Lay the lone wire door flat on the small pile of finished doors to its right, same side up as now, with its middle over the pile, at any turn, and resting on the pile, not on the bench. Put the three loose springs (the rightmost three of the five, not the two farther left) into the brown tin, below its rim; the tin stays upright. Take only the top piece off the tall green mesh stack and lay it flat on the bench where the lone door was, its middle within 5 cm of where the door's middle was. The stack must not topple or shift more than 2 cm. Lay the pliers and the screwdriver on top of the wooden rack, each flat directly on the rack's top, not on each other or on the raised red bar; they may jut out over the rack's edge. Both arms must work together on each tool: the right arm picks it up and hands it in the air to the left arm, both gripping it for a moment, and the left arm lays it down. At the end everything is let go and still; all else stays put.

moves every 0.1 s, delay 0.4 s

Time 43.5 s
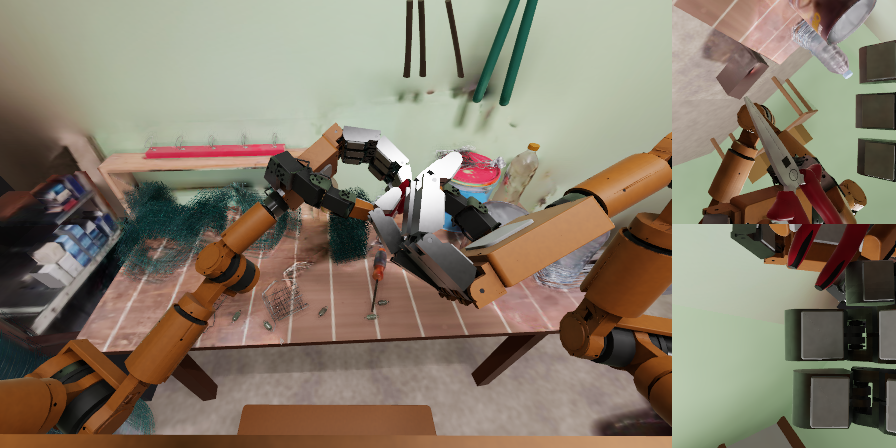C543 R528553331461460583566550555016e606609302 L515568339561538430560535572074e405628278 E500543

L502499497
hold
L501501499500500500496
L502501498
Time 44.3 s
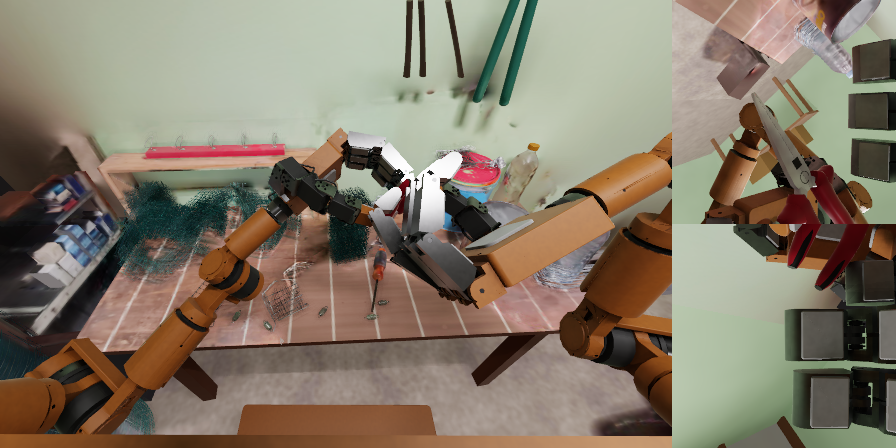C543 R528553331461460583566550555016e606609302 L517569336561539430560535572068e404628278 E500543

L501500498
L501500498
L502500499
L502500498
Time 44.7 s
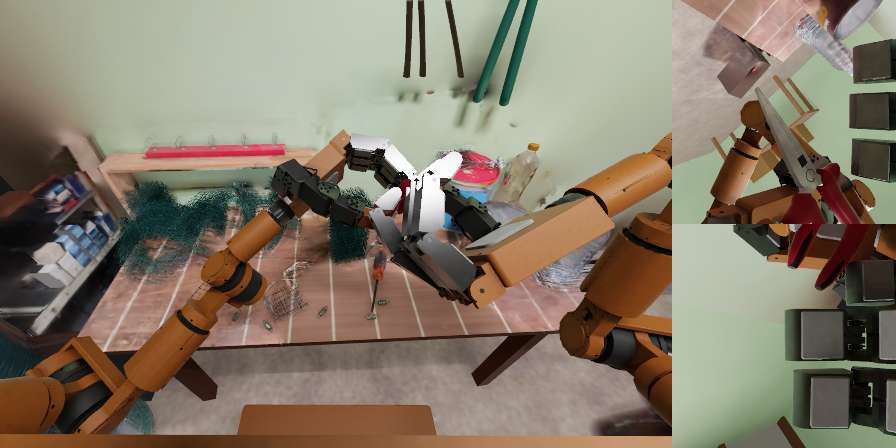C543 R528553331461460583566550555016e606609302 L518569335560538430561535572068e403628278 E500543

L501500498
L501501499
L501501499
L501500499
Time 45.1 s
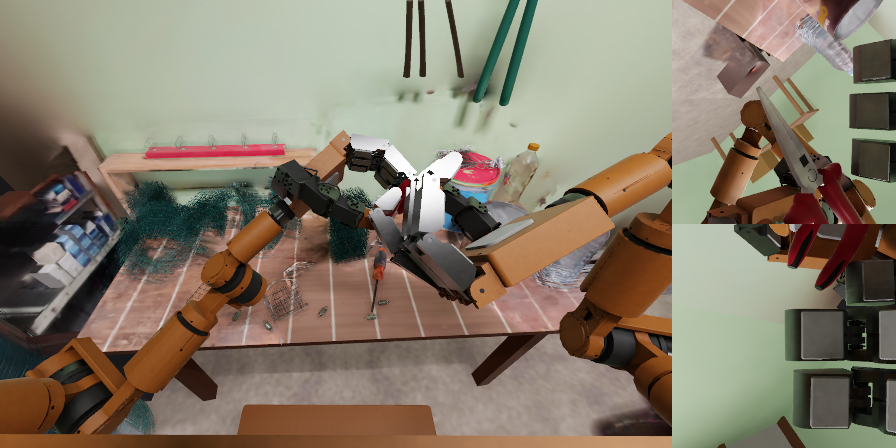C543 R528553331461460583566550555016e606609302 L519569335561538430560535572068e404628277 E500543

L501500499500500501473
L500500499500500500473
hold
hold
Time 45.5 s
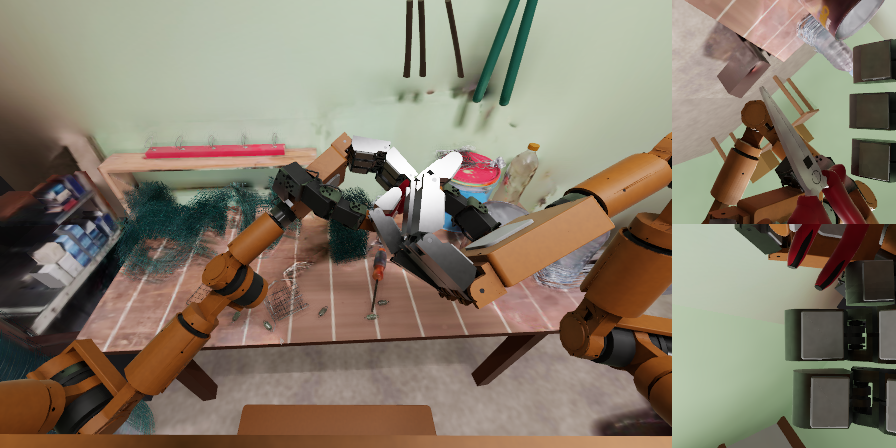C543 R528553331461460583566550555016e606609302 L519570334561538430560535572068e404628277 E500543

hold
hold
hold
hold
